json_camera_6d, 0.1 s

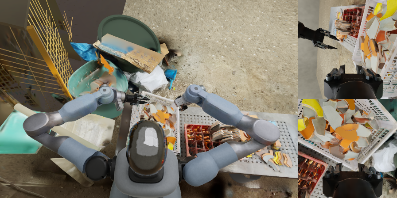R 196 50 1201, -13 26 96, -43 -88 18, 47. L -10 14 1160, 79 12 60, -55 57 61, 33. Camera 1447, 2 -53 -85
{"right": {"position": [0.196, 0.050, 1.201], "rotation": [-0.892, 0.388, -0.231, -0.431, -0.884, 0.179], "gripper": 0.047}, "left": {"position": [-0.010, 0.014, 1.160], "rotation": [0.270, 0.815, -0.512, -0.552, 0.567, 0.612], "gripper": 0.033}}

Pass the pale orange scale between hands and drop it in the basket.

{"right": {"position": [0.291, 0.026, 1.245], "rotation": [-0.978, -0.061, -0.201, 0.006, -0.964, 0.264], "gripper": 0.048}, "left": {"position": [-0.010, 0.014, 1.160], "rotation": [0.270, 0.815, -0.513, -0.552, 0.567, 0.612], "gripper": 0.032}}
